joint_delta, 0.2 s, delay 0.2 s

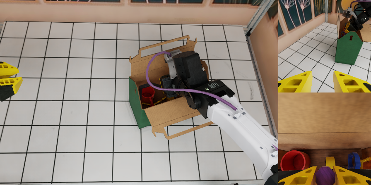R joints 27 87 67 -30 4 4, 379 -146 179, 62 20 -76, 32 -95 1, 18. L joints 25 81 80 -70 75 71, 306 271 329, 48 -84 -24, -87 -49 0, 26. Camera 1 -4 859, 44 -5 -90, -3 -100 5

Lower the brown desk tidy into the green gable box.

R502486524464499500513 L500500500500500500515
